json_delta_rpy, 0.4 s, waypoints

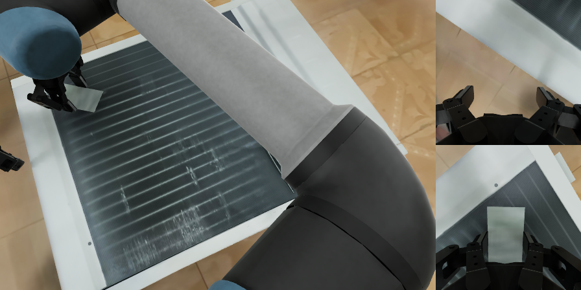R 433 173 337, -1 0 -100, 93 -36 -1, 46. L 334 313 320, 4 -1 -100, -65 -76 -1, 85. Camera 83 -65 834, 37 -5 -93, -15 -99 0

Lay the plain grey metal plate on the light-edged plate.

{"right": {"position": {"x": 2.0, "y": -2.6, "z": 11.5}, "rotation": {"roll": 0.0, "pitch": -0.1, "yaw": -0.1}, "grip": 0.36}, "left": {"position": {"x": 0.0, "y": 0.0, "z": -0.1}}}
